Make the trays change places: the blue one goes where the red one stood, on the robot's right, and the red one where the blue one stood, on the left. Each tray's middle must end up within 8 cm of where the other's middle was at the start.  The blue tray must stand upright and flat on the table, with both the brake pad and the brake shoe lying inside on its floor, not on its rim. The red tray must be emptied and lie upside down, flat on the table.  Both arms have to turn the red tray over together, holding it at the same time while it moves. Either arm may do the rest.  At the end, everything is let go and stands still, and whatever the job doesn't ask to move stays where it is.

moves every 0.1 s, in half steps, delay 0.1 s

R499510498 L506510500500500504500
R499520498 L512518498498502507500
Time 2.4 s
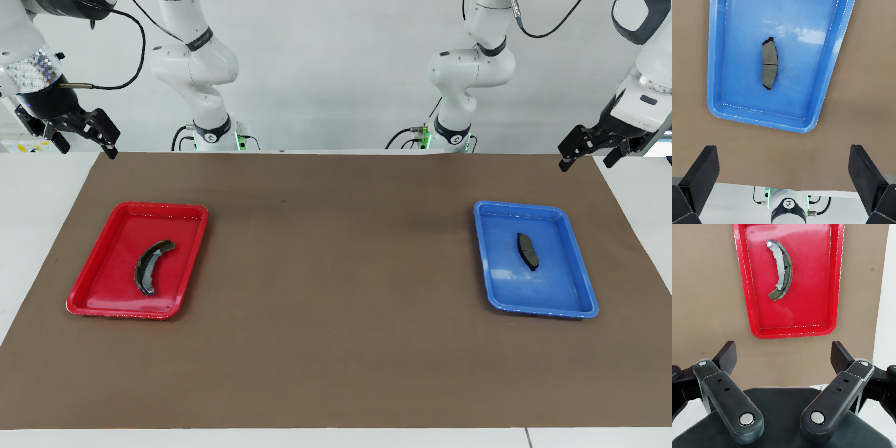C554 R386633385501600507401500512088e396582497 L623636387500600508401501488088e606583499

R500544494 L526544497497502516495
R498566488498500501500 L540564494496504525495
R496596484496500500500 L559594493497506537489
R496618484 L573616490495508544493
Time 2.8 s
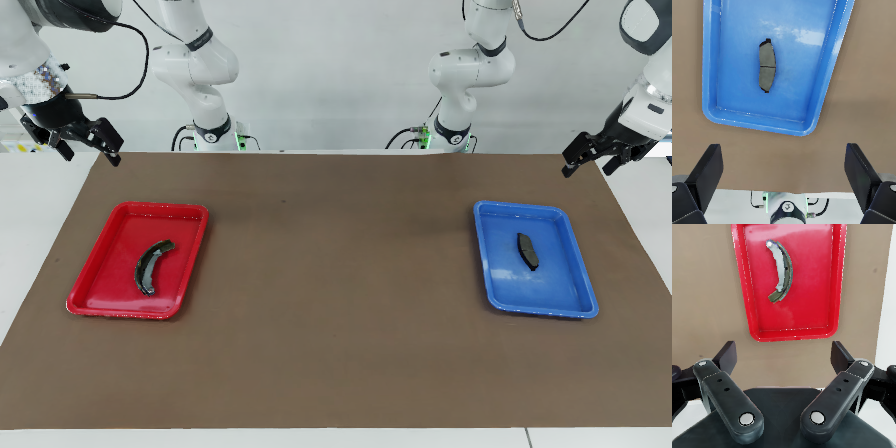C554 R386640384501600507401500512088e396582497 L627643386491599508401492489083e608584497

R494634485494498500500 L581632489493508550487
R495642487 L584638486491508552493
R495644487 L584640484492508554487
R493644486496498501500 L583638482492510554493
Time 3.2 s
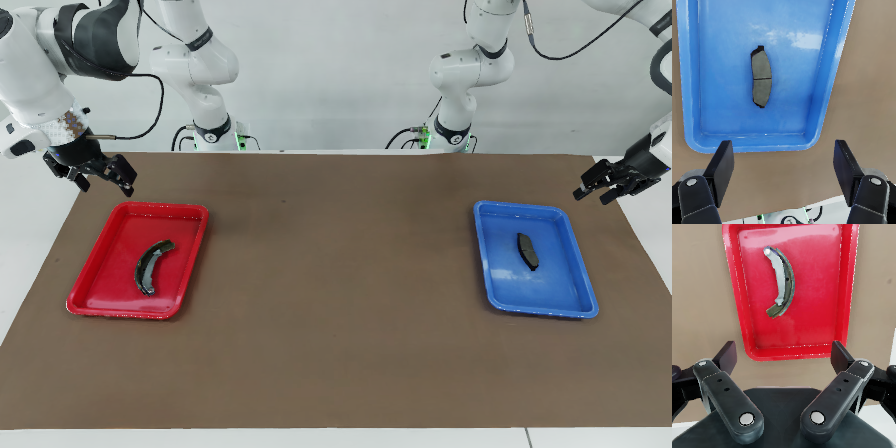C554 R386660381501600505401500512088e396583496 L640663386465594507406466493070e614587489

R492642484494498502500 L584636480491510552488
R491642482494498502500 L585632477493510551493
R491638482494496502500 L584624473493510551488
R491636482494496502500 L585618471493512551493
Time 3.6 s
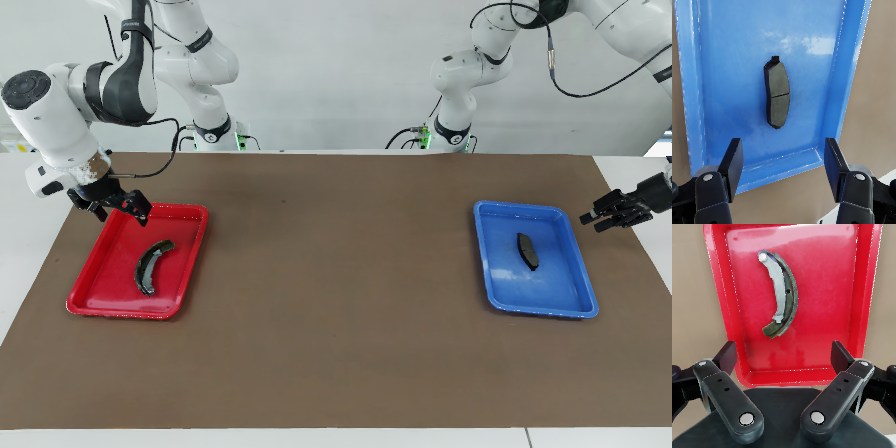C554 R386682378500600503401500512088e396584492 L653685386442581505418442498057e626597476

R490618484496496501500 L576604470494510547490
R490602484496496501500 L568590471494510541500
R491572486 L549562471495508532495
R491550488 L535538474496508523500
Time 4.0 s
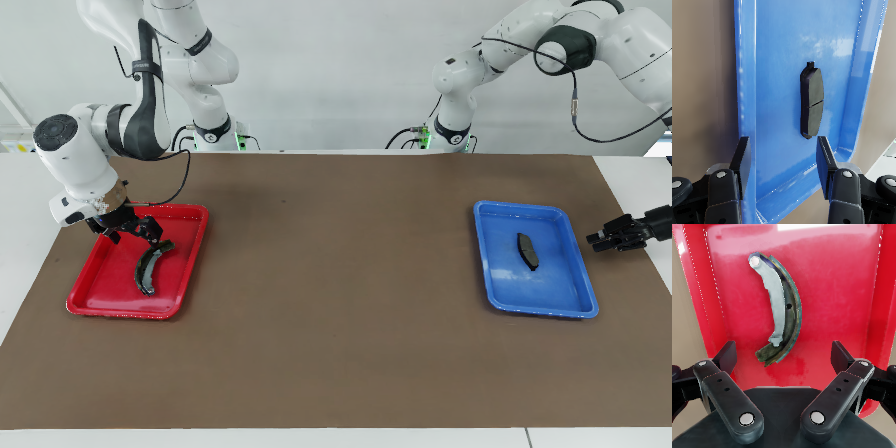C554 R385698377500600502401500511088e395586486 L663700385428569506431427500047e638611465

R493526492 L520512478495506515500
R493510494 L508494482495506508500
R494502496 L501484485495504504500
R495498498 L498482490495502504500
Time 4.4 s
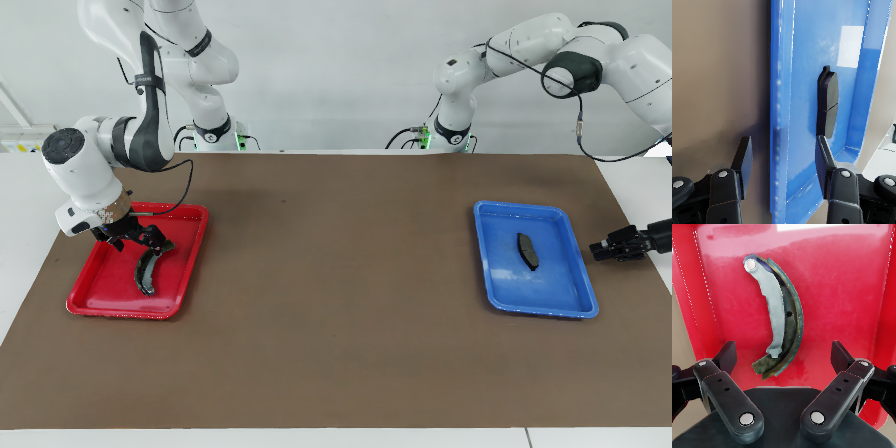C554 R385703376500600501401499511088e395587483 L666705383423564507436423502046e645621461

R495498498 L499486492
R495498498 L498488494
R495500498 L499492496
R496500500 L501496497
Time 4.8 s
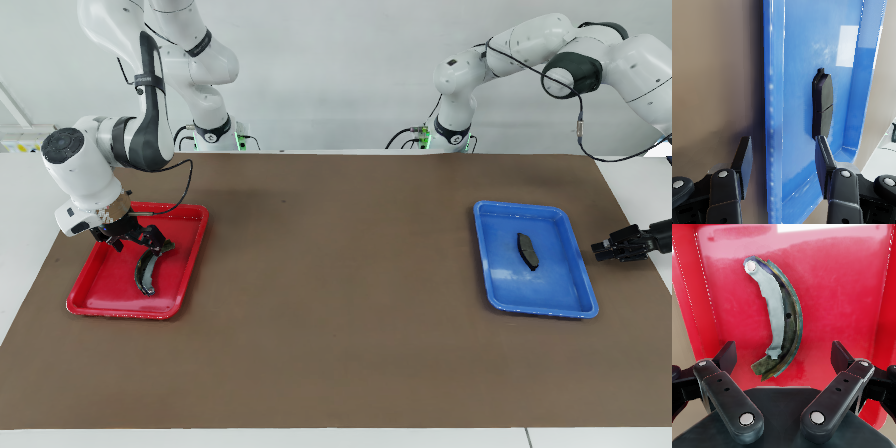C554 R385702375499600501401499510088e395587483 L666703382423563507437423503046e645621461

hold
hold
hold
hold
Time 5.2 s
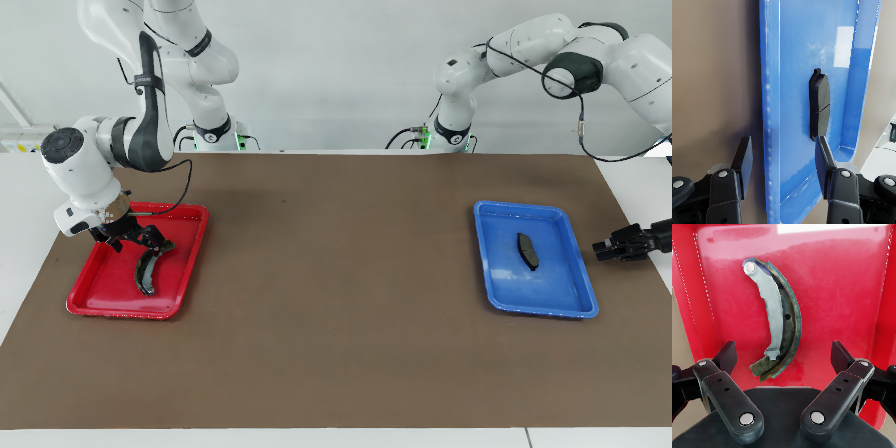C554 R384703375499600500400499510088e395587483 L666703382422563506438422504046e645622461

hold
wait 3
R502506499 L494504502
R502514499499498498500 L491512505
R502528499 L482528509502502499500
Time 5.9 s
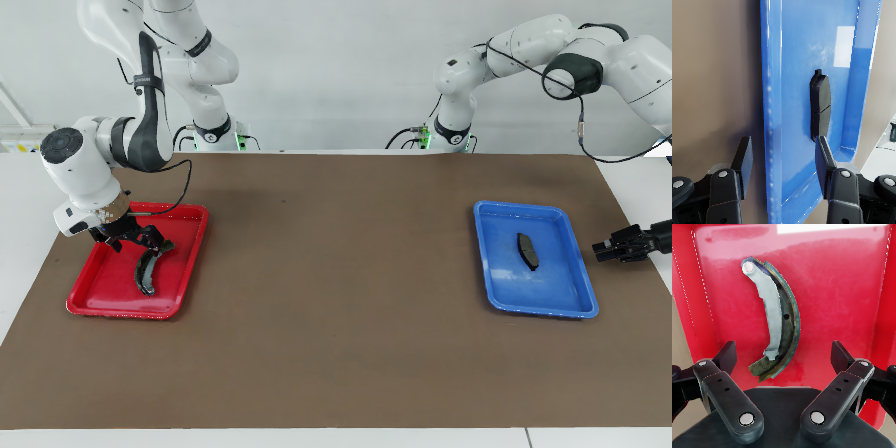C554 R384703375499600500400499510088e395587483 L666704382422563506438422504046e645622461

R501542497499496498500 L471544513
R503550497 L463550516
R504554494 L461552514
R505552492 L460540513
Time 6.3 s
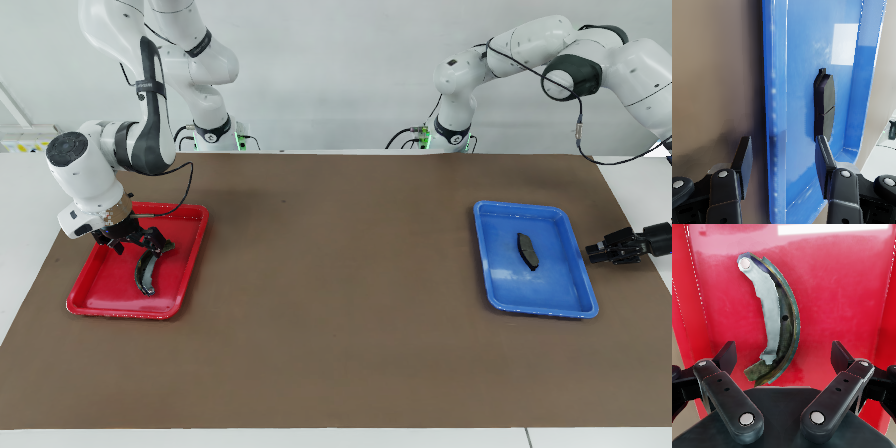C554 R384708376499600499400499508088e395587481 L663709383421561508439421504046e645623460

R505548492 L462526512
R505542492 L464516511
R505536492 L464508511498500494500
R505530492 L462504514498498494500
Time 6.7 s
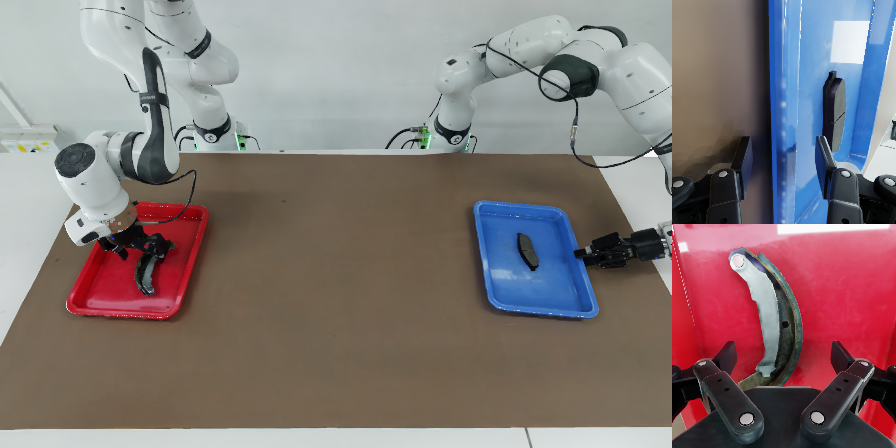C554 R384713376499600500400499507088e395589479 L659712383421561508439421504046e643622460

R505526492 L461508514498498494500
R505522492 L461510514498498494500
R506518493 L461510514498498494500
R506514493 L467510514500498494500
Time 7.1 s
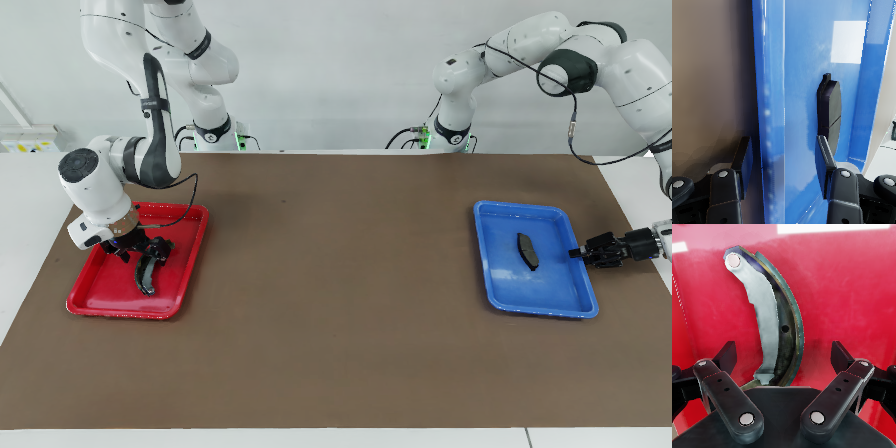C554 R383716376499600500400499507088e395589477 L655712383421561508439421505046e641619460

R506512493 L471512515500498494500
R506510493501502497460 L477512513500498494460
R506510493501502497460 L481512513500498494460
R505508492499502498460 L485512512500498494460
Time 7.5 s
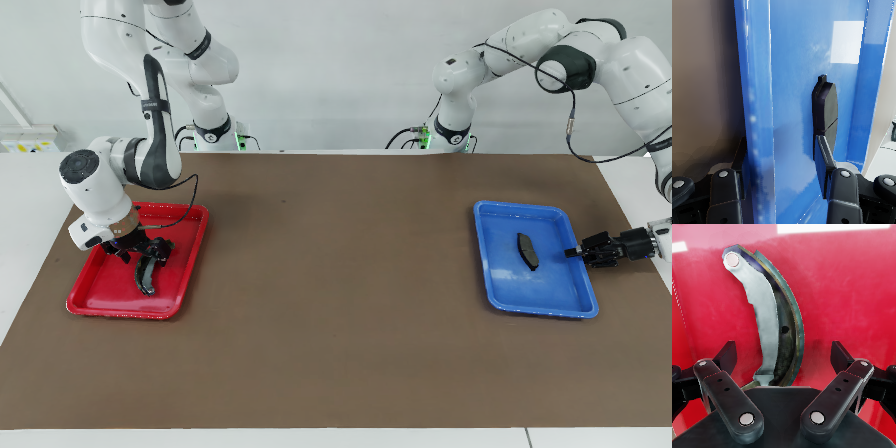C554 R384717376499600500400499507081e395589477 L654713383421561508439421505038e640618460

R505506492499502498460 L484506514500500496469
R504502492500502500460 L483500513500500496485
R502500495500500500460 L485498512500500496485
R500498496500500500461 L485498512500500496485
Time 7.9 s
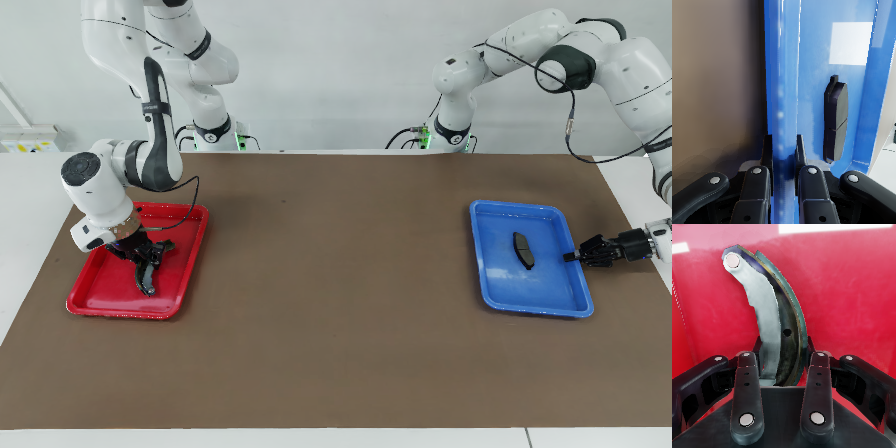C554 R384718376500600500400500508039e395590476 L653714383422562508439421505015e640618461

R500498496500500500461 L488500513
R500498496500500500461 L492502514
R500498496 L497504514
R500498496 L502506512
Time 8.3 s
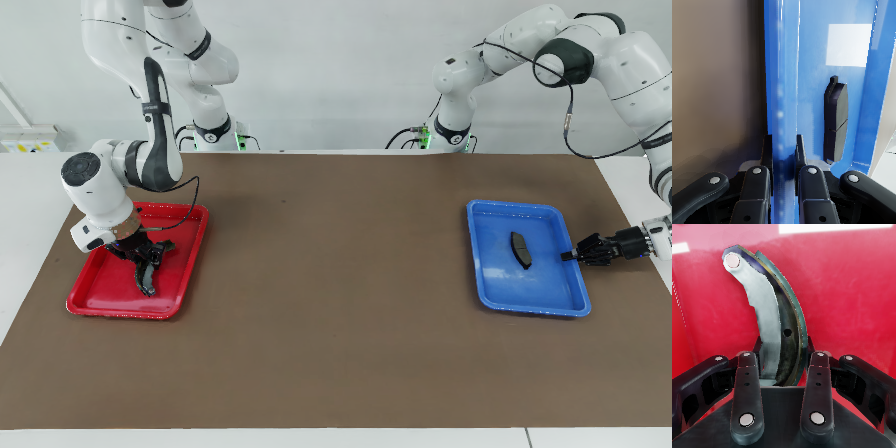C554 R384718376500600500400500508039e395590476 L651713384422563507437422505015e638615462

R499498496 L505506509
L506506504
L505504502
L505504502
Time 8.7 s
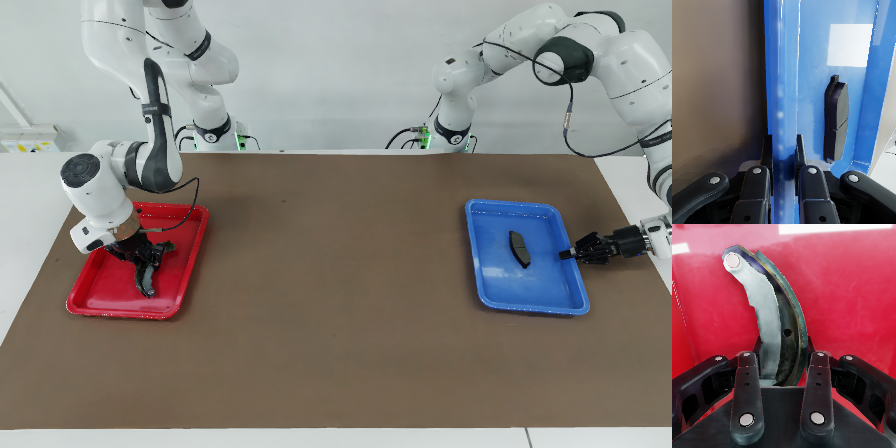C554 R384718375500600499400500508039e395590476 L651713384422563507438422504015e638614462

R501496502 L505504502
R501496502 L505504502
R501496504 L505504502
R501496504 L505504502
R501496504 L504502500
R501496504
R501496504
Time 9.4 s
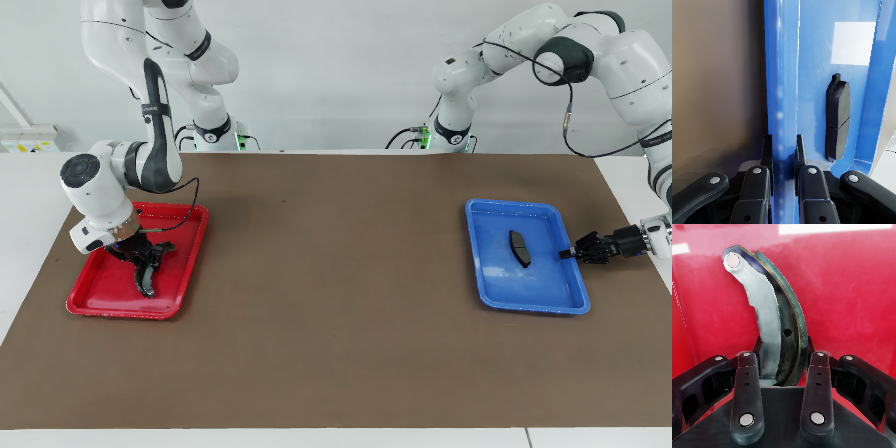C554 R384718375500600500400500508039e395590475 L651714385423563508437422504015e638615462

R501496504
R501498504
R501498504
R501498504 L501500497
L501500497
L501498497
L500498496
L501498497
L501498497
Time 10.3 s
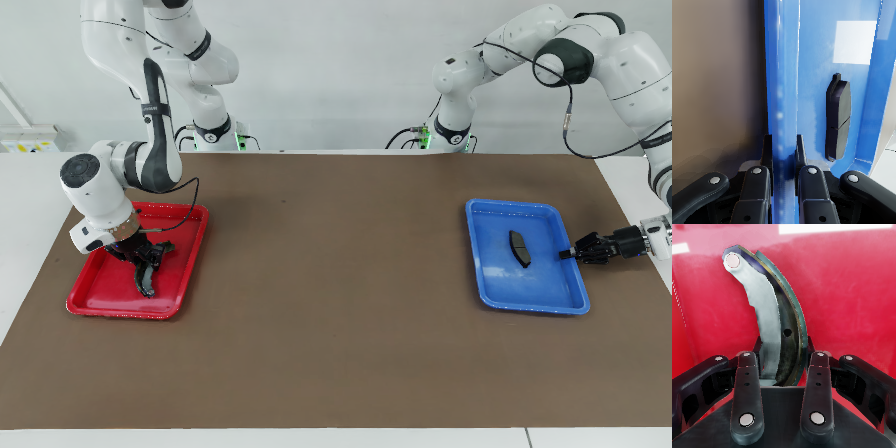C554 R384718375500600500400500508039e395590476 L651714385423563508437422504015e638615461

L501498497
L501498497
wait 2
R498492501 L499494498
R498486501 L499488498
R498470501 L493478498
R498454501 L487466499499498503490
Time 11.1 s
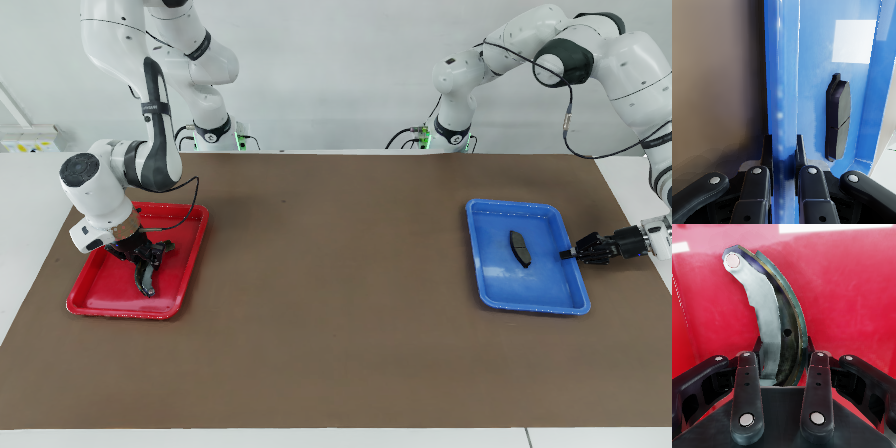C554 R384717375500600500400500508039e395590477 L652714385423563508437422505015e638615461

R500434500 L462456501
R501420497 L439448503
R509416495 L400448507500496504490
R517418494498496501490 L366450511500494506490
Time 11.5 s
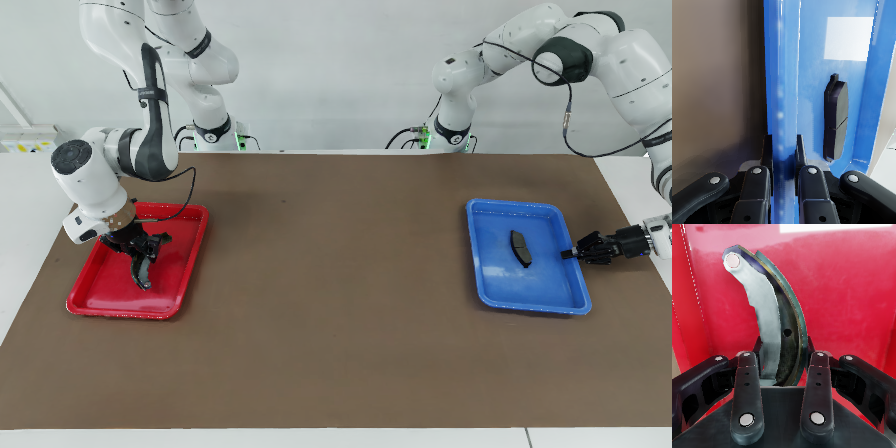C554 R385707376500600500400500508039e395587482 L649710383423563509437423508015e635613462

R534432494499494503490 L330462513502490506490
R547444495501490502490 L305470514502486506490
R563458496501488502490 L292476514502482506490
R571466495501486502490 L288480520504482505490
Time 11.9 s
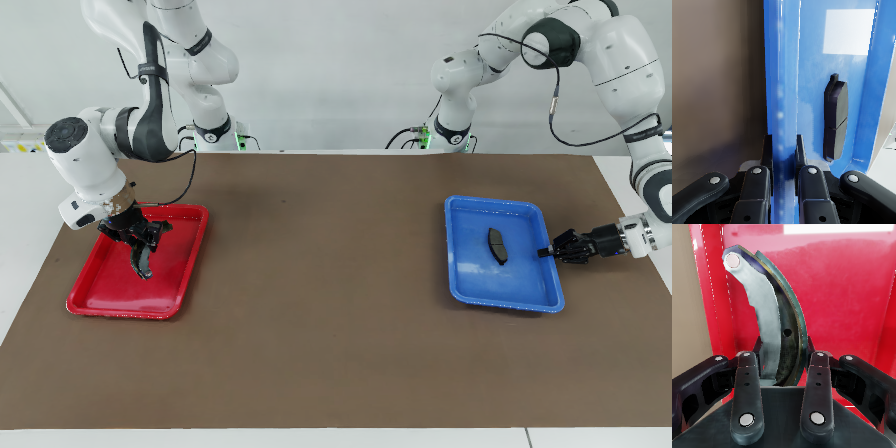C554 R391697377501600500400501503039e396585487 L627709382423563509437423509015e627605465

R574470494499486503490 L292480525504482505490
R574472494499486503490 L298478525504482505490
R574470494499486503490 L303478526504482505490
R575470496499486503490 L306478524506482504490
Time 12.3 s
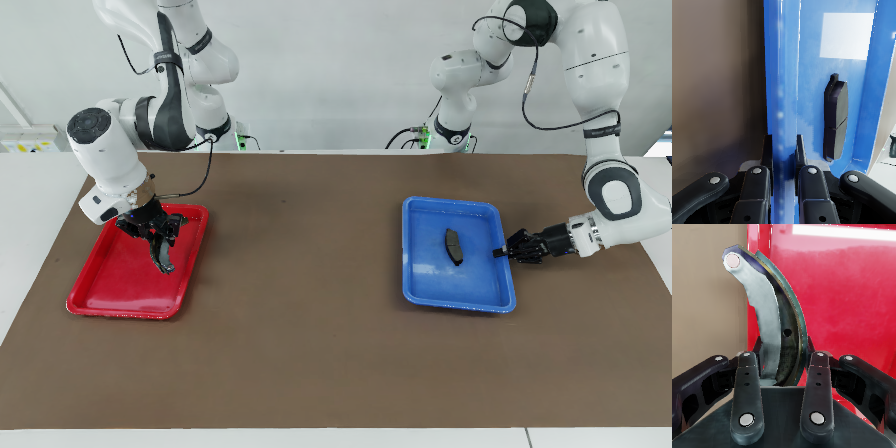C554 R404693377501600500400501494039e398584489 L599709383423563508438422509015e617598470

R575472496499486503490 L309480525506482504490
R574474494500486504490 L311482525506482504490
R574480494500488504490 L313482524505482502490
R574486494500488504490 L315482525505482502490
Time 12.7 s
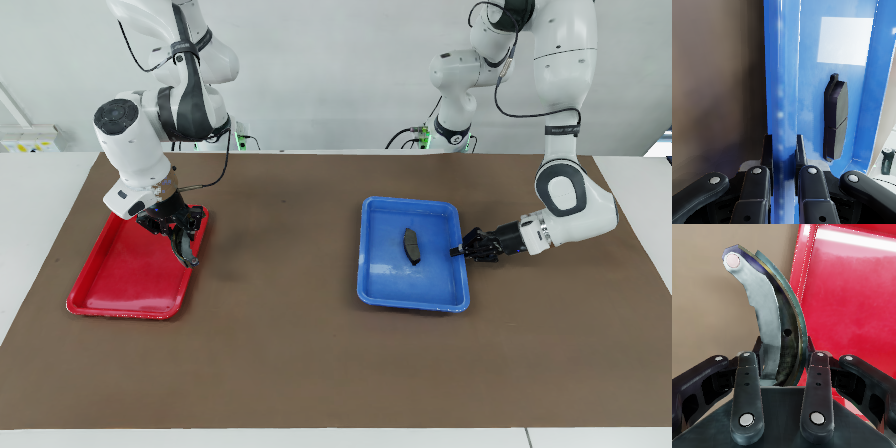C554 R416689379502600500401502486039e400584490 L571710383422562506438422508015e609595473

R574494492499488503490 L317482524507482502490
R574502492500488504490 L319482524507482502490
R573508490500488504490 L323482522507482502490
R574512488500486504490 L325482522507482502490
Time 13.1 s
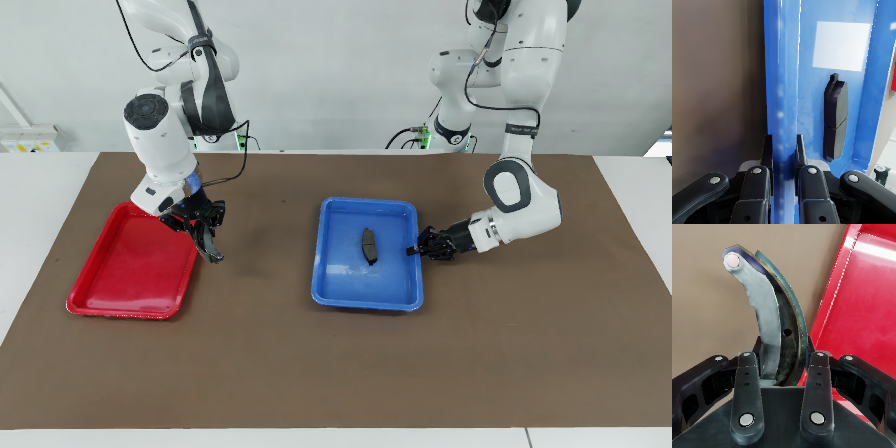C554 R427688380502600500402502479039e402584491 L547710384422562504438422507015e602594474

R577516484498486505490 L327484521507482502490
R578520480498486505490 L328488518507484502490
R577522478498488505490 L331492515508484504490
R574524475498488505490 L332494506508484504490
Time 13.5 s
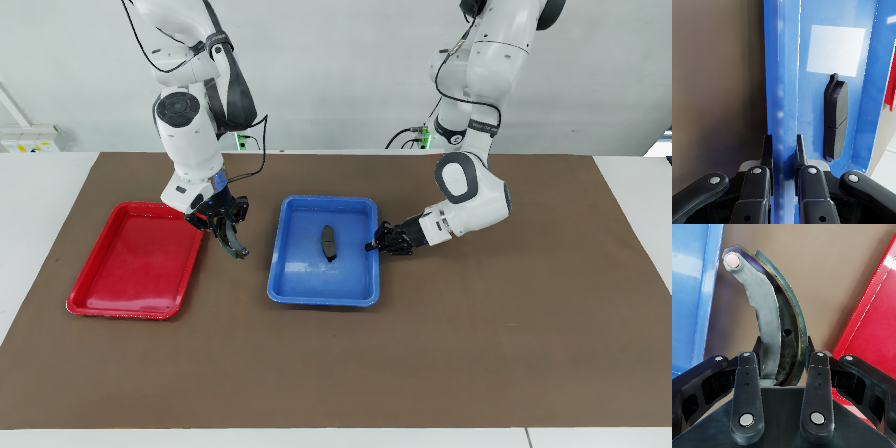C554 R440689383502600501405502469039e404585490 L518709387422563502437423506015e594595474

R564524470498490505490 L350496498508484505490
R555522469496490506490 L368496493508484505490
R539518467496494506490 L401496492508484505490
R529516468495496504490 L428494490508484504490
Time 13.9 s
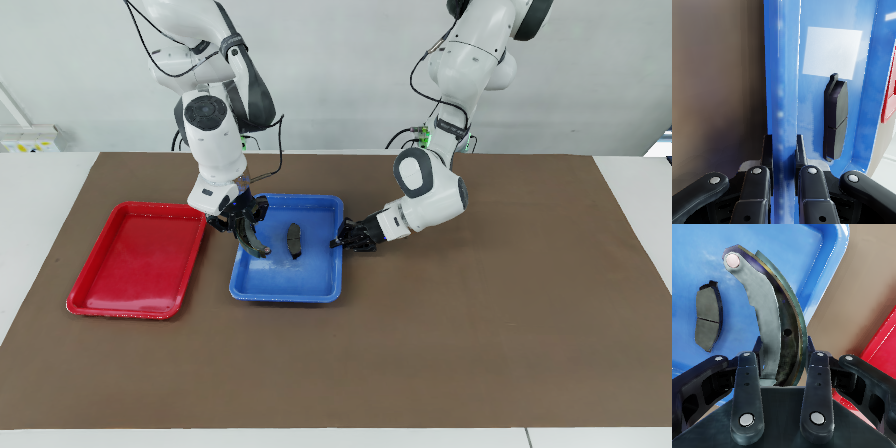C554 R449691383502600502407502463039e406585488 L498710388422563501437422505015e588597472

R516514469495498504490 L457492492508486504490
R509512467495500504490 L475488494508486504490
R505512468495502504490 L484486497508486504490
R503512469495502504490 L487486499508486504490
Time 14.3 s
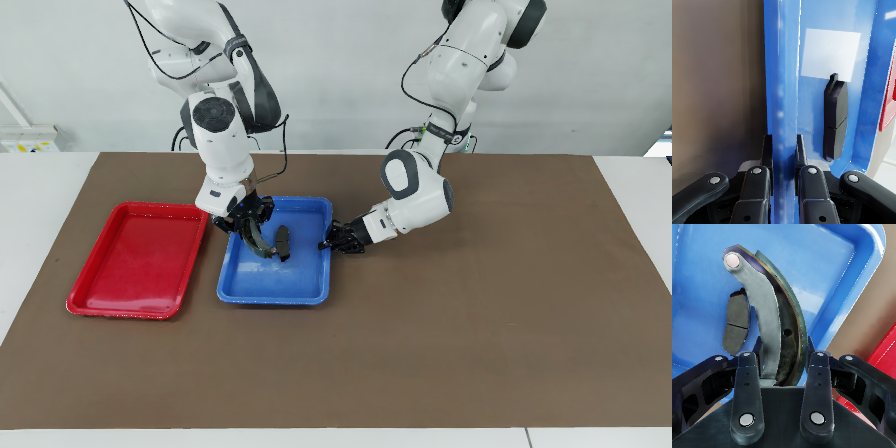C554 R451691383502600502407503463039e407586487 L494711387422563500437422505015e585599470

R503512469495502504490 L487484500508488504490
R503512469495502504490 L487484500508488504490
R504512471 L488486502508490504490
R505510479 L492488503505492502490
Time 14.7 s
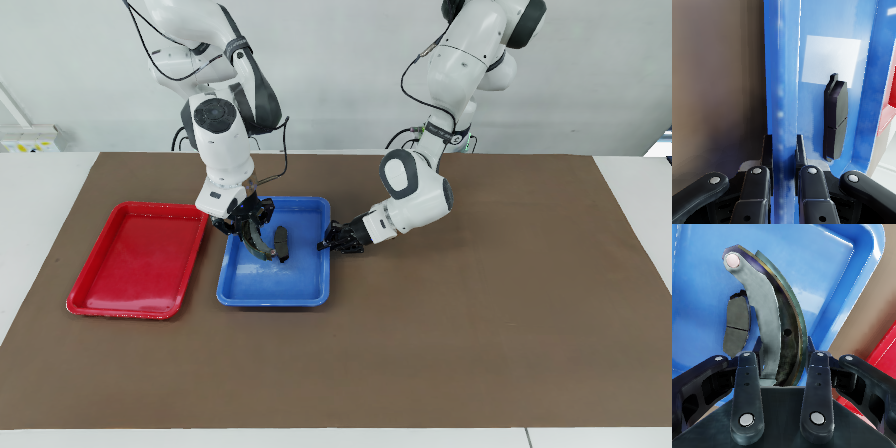C554 R451691381501600500407501463039e407586485 L493710386422562499438422500015e585599470

R502506489 L497492503
R499500496 L503494501
R496496500 L505496502
R494494502 L505496502
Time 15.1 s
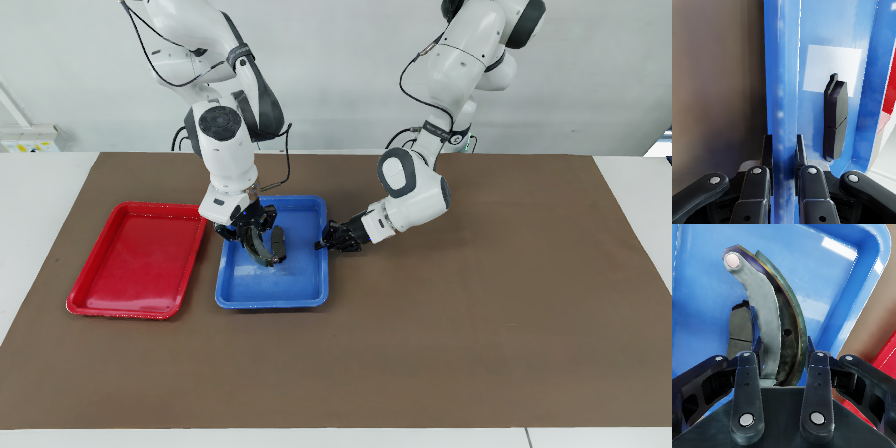C554 R452693379500600500407500463039e408587483 L492710386421562498438421498015e585599470

R495494504 L505496502
R496496506 L505496502
R498496507 L506498504
R498496507 L506500504
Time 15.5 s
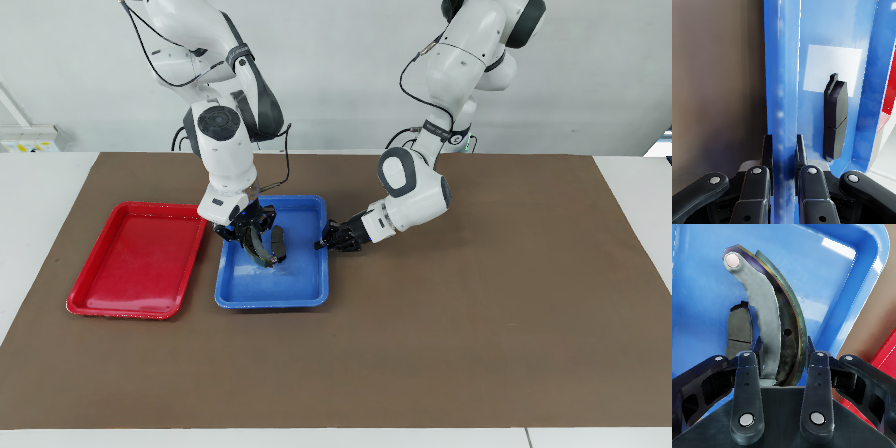C554 R452693378500600500407500463039e408587483 L492709386421562498438421498015e585599471

R498496507 L506502504
R496496508 L506502504
R496498506 L506502504
R496500508 L503500503
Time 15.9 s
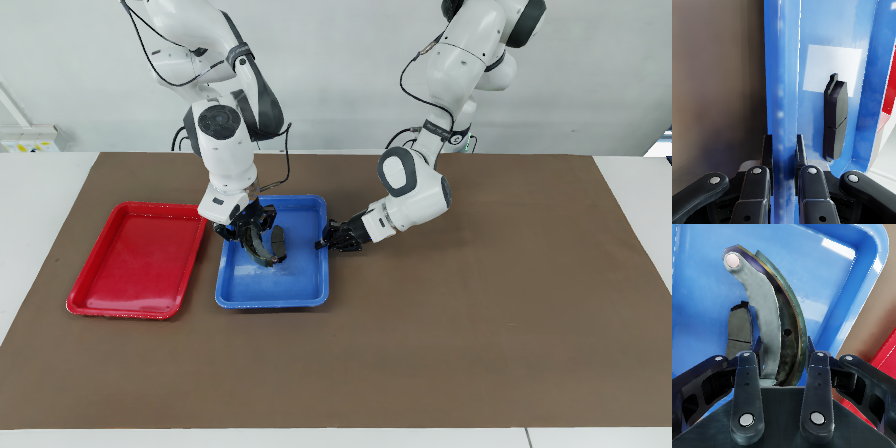C554 R452692378500600499407500463039e408587483 L492709386421562498438421498015e585599471

R496502508
R496502508
R498502505
hold
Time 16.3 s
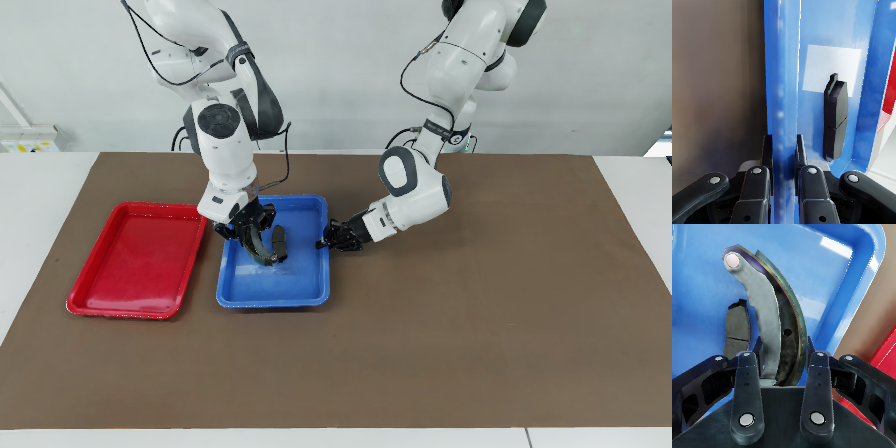C554 R451692379500600500407500463039e408587484 L492709386421562498438421498015e585598471

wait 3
R500504500
R500510500
R499524503500498500490
R497536503
R499550503500496500490
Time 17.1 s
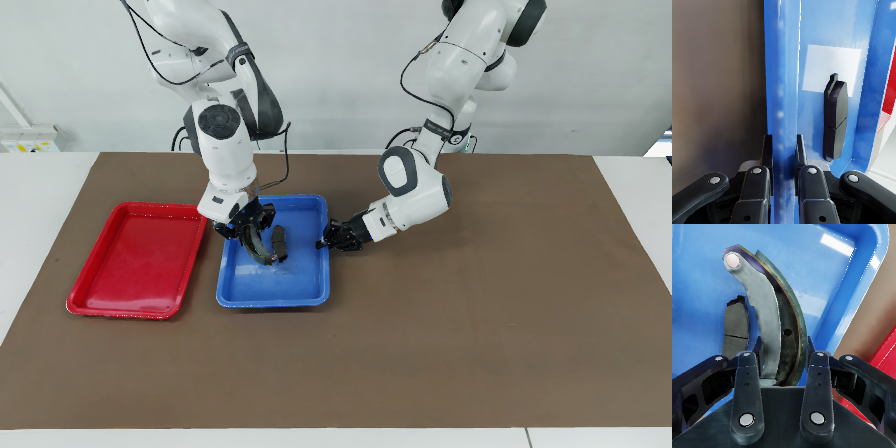C554 R451694381500600500407500463039e408587484 L492709386421562498438421498015e585598471

R498560501
R500566496
R503570490
R504566488
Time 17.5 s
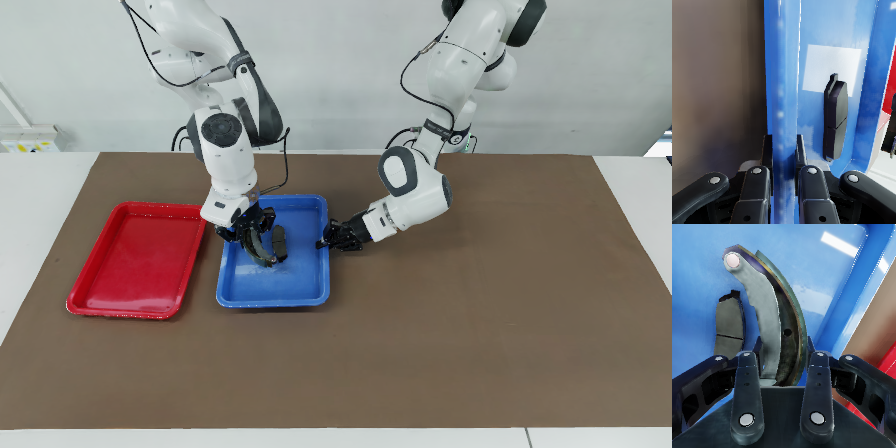C554 R450701382500600500407500463039e408587483 L492709386421562498438421498015e585598471

R505560485
R505548485
R507538485
R507528485
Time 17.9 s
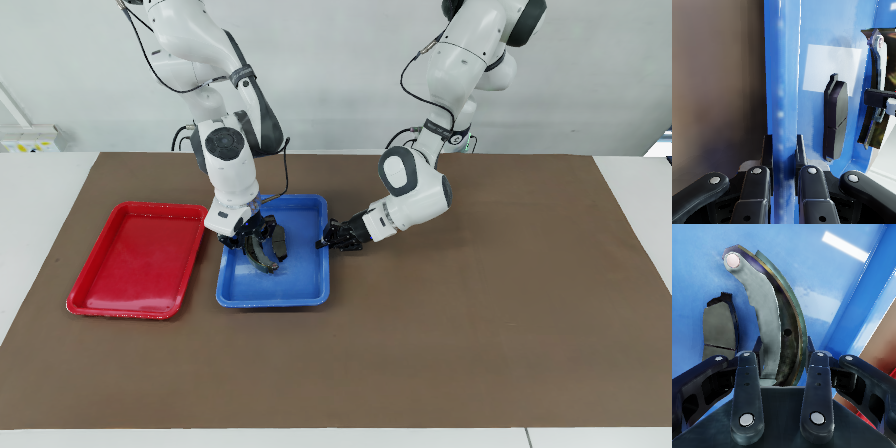C554 R450708382500600501407500462039e408589480 L492709386421562498438421498015e585598471

R505522485
R506516487
R506514487
R506514487
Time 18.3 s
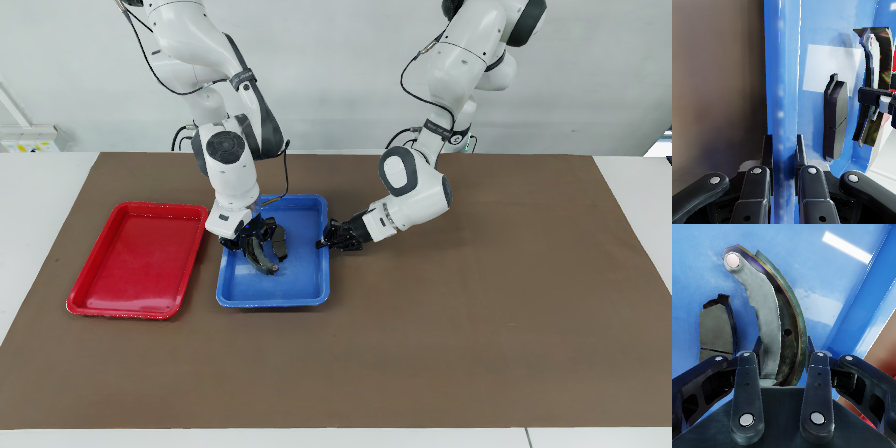C554 R450709382500600501407500462039e409589479 L492709386421562498438421498015e585598471

R506514487
R507514489
R505510490
R504504492
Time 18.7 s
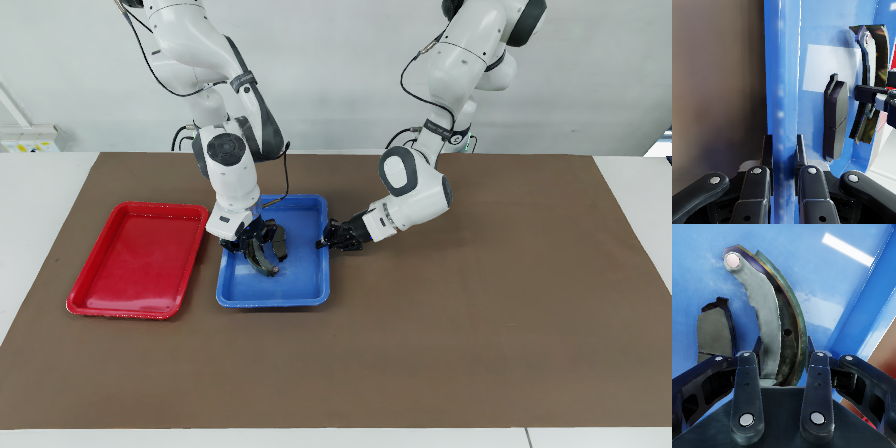C554 R450711382500600500408500462039e409590478 L492709386421562498438421498015e585598471

R504498492
R502496495
R501494497500500500514
R500496500500500500508
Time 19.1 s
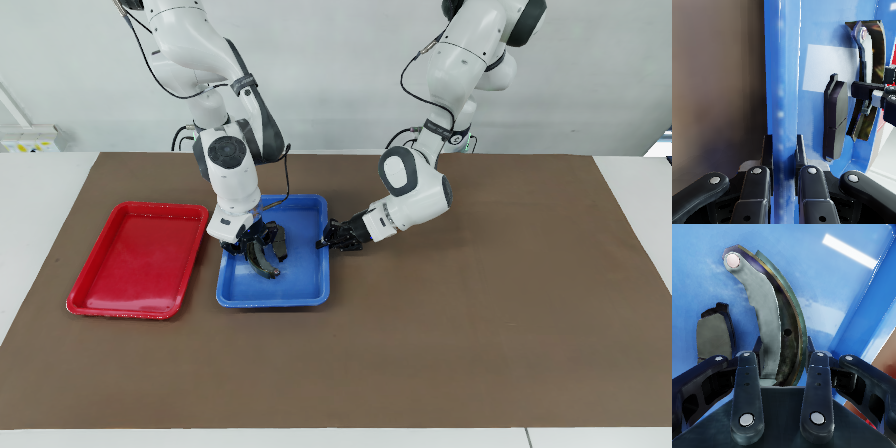C554 R451711380500600500408500462039e409590478 L492709386421562498438421498015e585598471

R499488503500500500517
R499482503500500500514
R496460508503500501507
R494438513 L496496500
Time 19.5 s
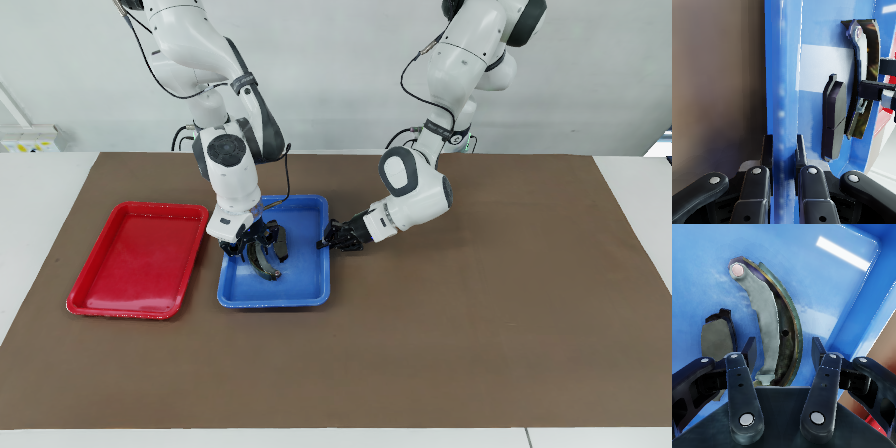C554 R452708378501600498408500462056e409590478 L493710387422562498438421497015e585598471

R483416517504500499500 L496496500
R472400521504502494500 L496496500
R434416524505506485500 L497496497
R403436527507510474500 L497496497
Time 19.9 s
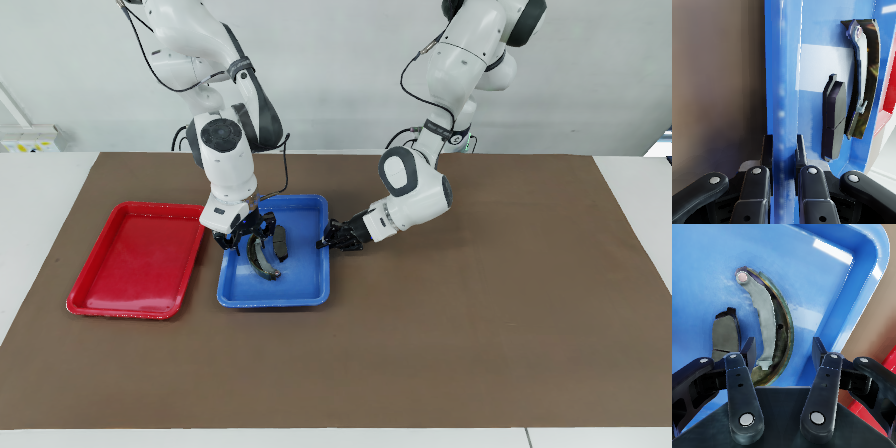C554 R449696378501600498407500463056e407588482 L493710387421562498438421498015e585598471

R362466529510514464500 L499496496
R336490535512518457500 L499496496
R325504539511518455500 L499498496
R329506539511520453500
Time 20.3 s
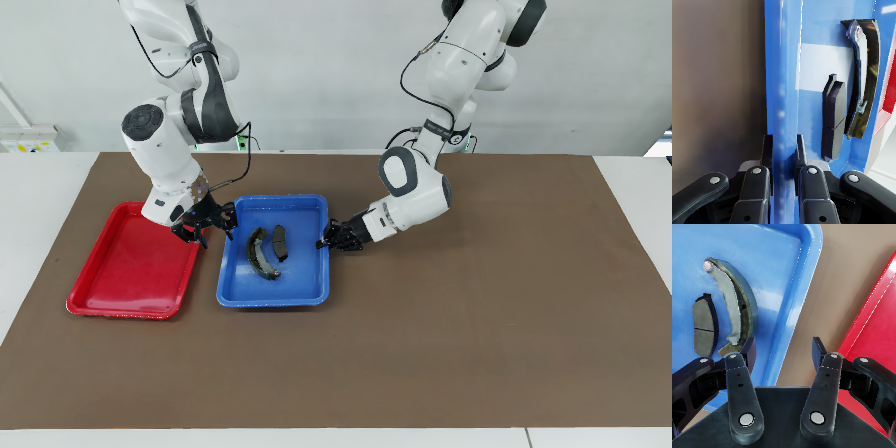C554 R426691377519598501406518471056e401585487 L492709387421562498438421498015e585598471

R337504538510520452500
R345500536509520450500
R349500530507520450500
R351504523507520450500
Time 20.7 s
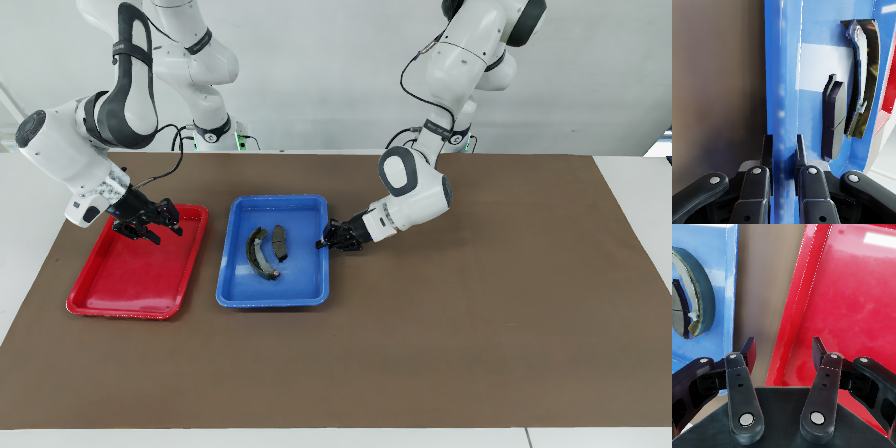C554 R398691381540592502410540483056e394585488 L492709386421562498438421498015e585598471

R359514511507518455500
R366524500507516455500
R376538492506514459500
R383546488505512462500
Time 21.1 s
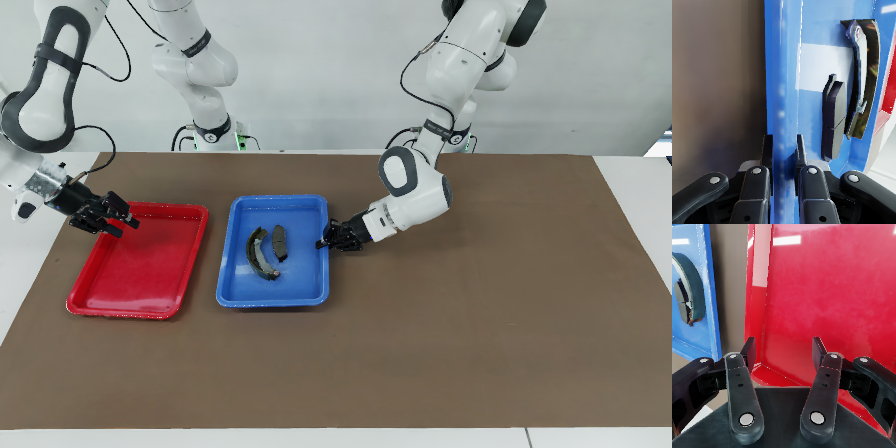C554 R375692384557582501418557493056e386588482 L492709386421562498438421498015e585598471

R384552487504512464494
R386550486502512465494
R391546487500512466491
R395540487500510466500
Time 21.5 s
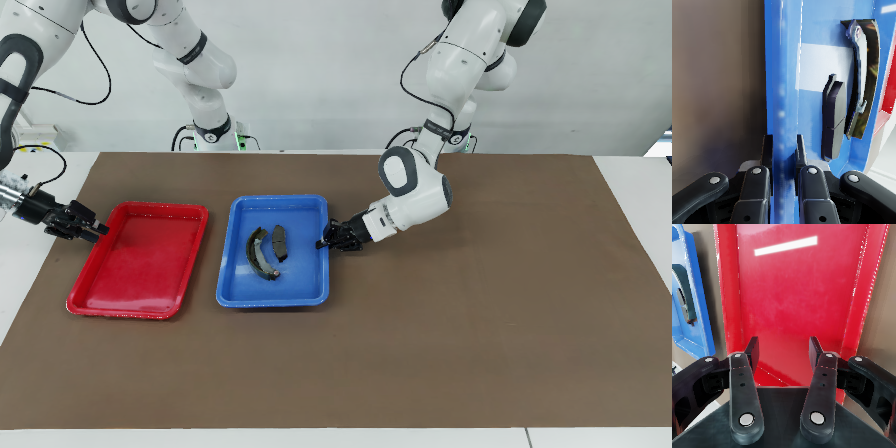C554 R356700385567574499426567501050e376596472 L492709386421562498438421498015e585598471

R419530487499508473500
R441522485498506477500
R471510485496504482500
R493500486495502487500
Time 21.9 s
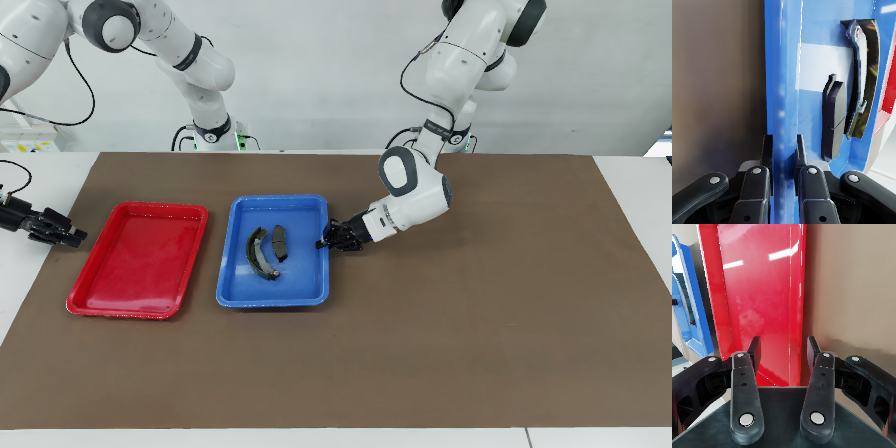C554 R344705385573568498432573505047e368604465 L492709386421562498438421498015e585598471

R504494488494502489500
R509492490494502489500
R510492492494502489500
R511494494494502489500
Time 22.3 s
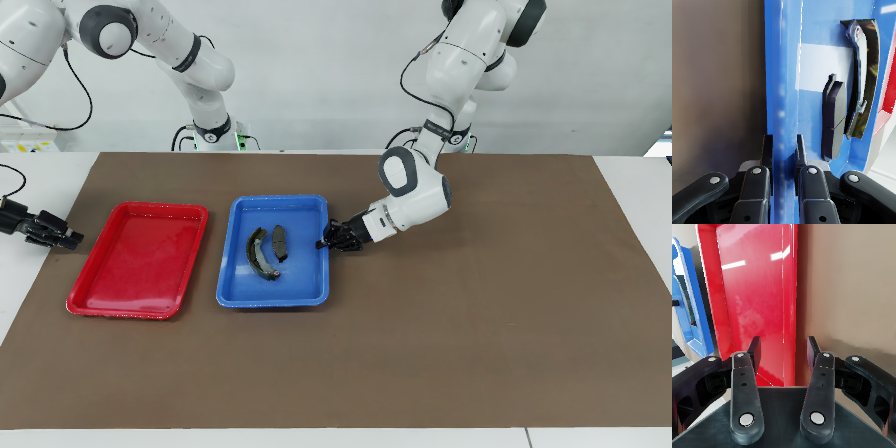C554 R344704384574567498433574504047e366606464 L492709386421562498438421498015e585598471

R505496496495502493500
R502500499498502494500
hold
hold
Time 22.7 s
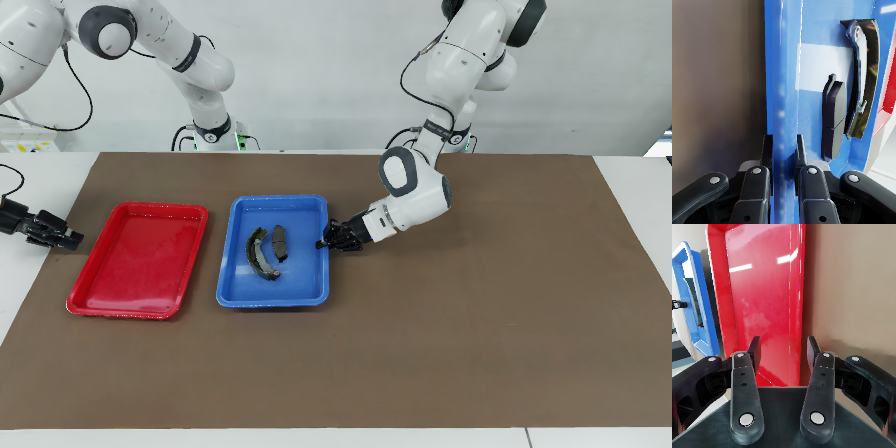C554 R345704383576565496435576504047e366606464 L492709386421562498438421498015e585598471

hold
hold
hold
hold
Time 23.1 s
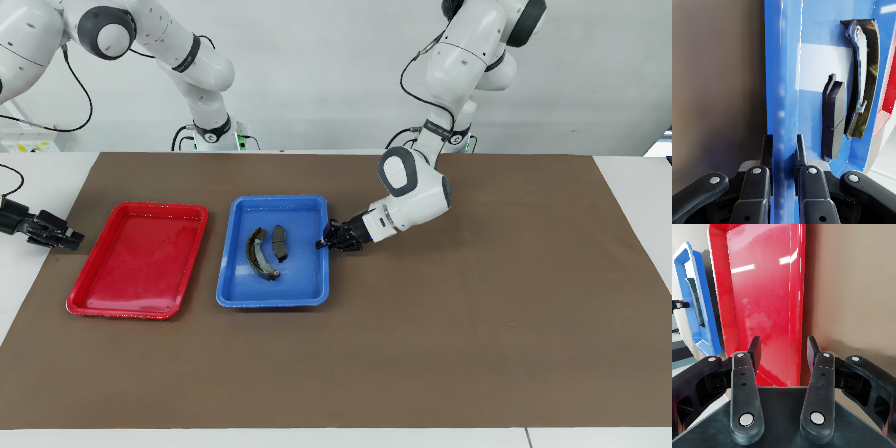C554 R345704383577564496436577504047e365606464 L492709386421562498438421498015e585598471

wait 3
R502506499
R506512500
R519528499
R527544499
R533552498
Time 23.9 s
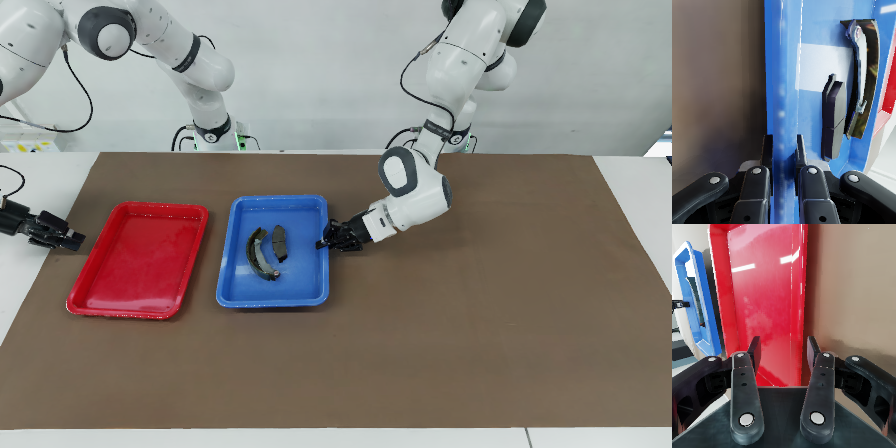C554 R346705383577564497436577503047e365607463 L492709386421562498438421498015e585598471

R538554499
R538542499
R536530500
R534520500
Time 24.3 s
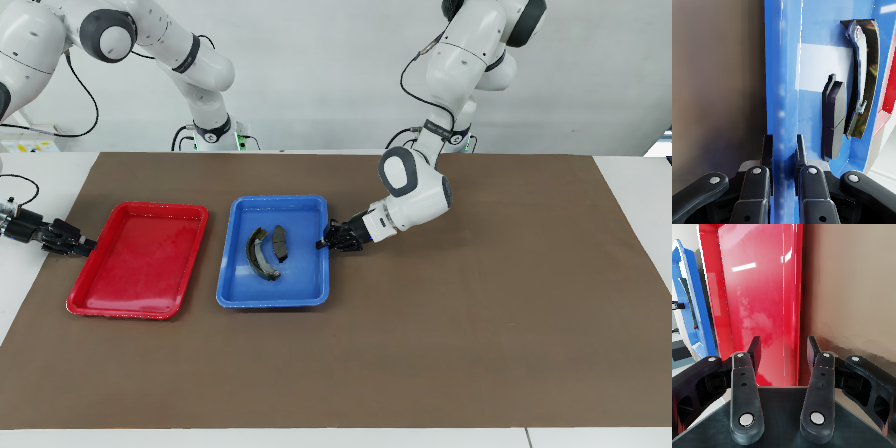C554 R351711382578563497437578504047e366608462 L492709386421562498438421498015e585598471

R532516501
R533514503
R536512504
R534510505
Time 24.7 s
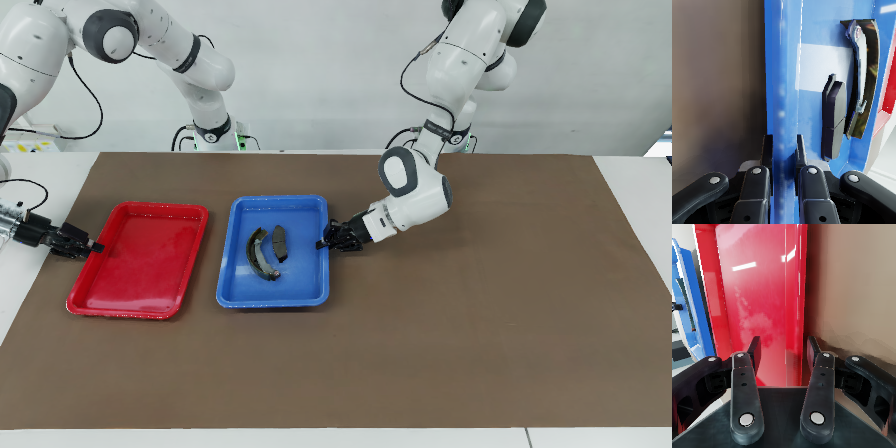C554 R355714382578563497437578504047e367607462 L492709386421562498438421498015e585598471

R534506507497502503500
R529504509498502505500
R525504510498502505500
R519504510498502505460
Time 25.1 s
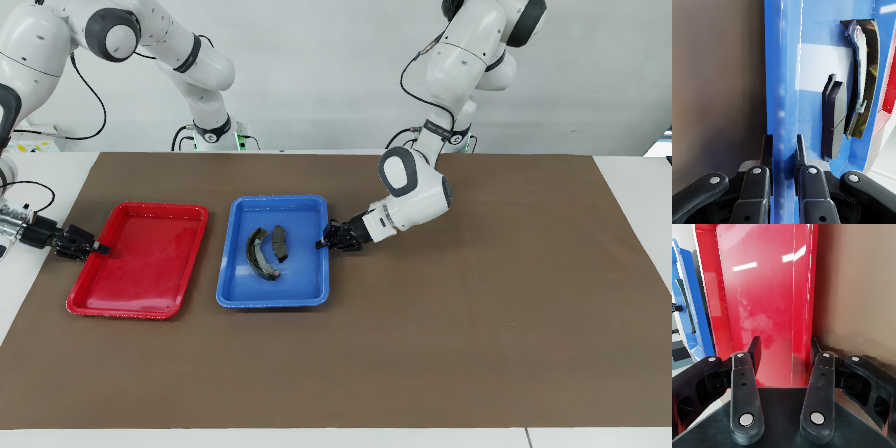C554 R357714381578563497437578504047e368607461 L492709386421562498438421498015e585598471

R517504511498502505460
R516504509497502503460
R514500510497502503468
R514496508499502503482
